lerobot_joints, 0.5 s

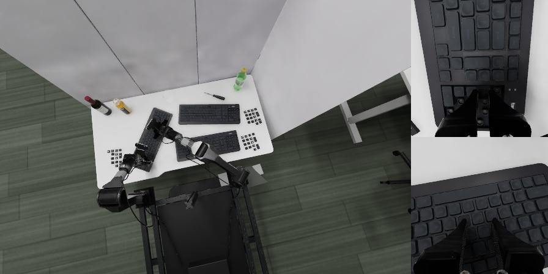R joints 49 150 -122 -4 32 4, 427 166 25, 41 45 -79, 74 -67 1, 30. L joints -10 88 -33 4 32 20, 232 278 39, 9 3 -100, -50 -87 -7, 13. Camera 49 -102 1230, 20 -4 -98, -19 -98 0
{"right_j1.pos": 49.0, "right_j2.pos": 150.0, "right_j3.pos": -122.0, "right_j4.pos": -4.5, "right_j5.pos": 32.4, "right_j6.pos": 4.3, "right_grip.pos": 31, "left_j1.pos": -9.8, "left_j2.pos": 88.0, "left_j3.pos": -32.8, "left_j4.pos": 3.6, "left_j5.pos": 31.6, "left_j6.pos": 20.0, "left_grip.pos": 14}

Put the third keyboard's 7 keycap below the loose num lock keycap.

{"right_j1.pos": 49.3, "right_j2.pos": 151.1, "right_j3.pos": -121.9, "right_j4.pos": -4.4, "right_j5.pos": 32.5, "right_j6.pos": 4.4, "right_grip.pos": 32, "left_j1.pos": -9.9, "left_j2.pos": 86.8, "left_j3.pos": -33.3, "left_j4.pos": 3.3, "left_j5.pos": 33.6, "left_j6.pos": 20.3, "left_grip.pos": 8}
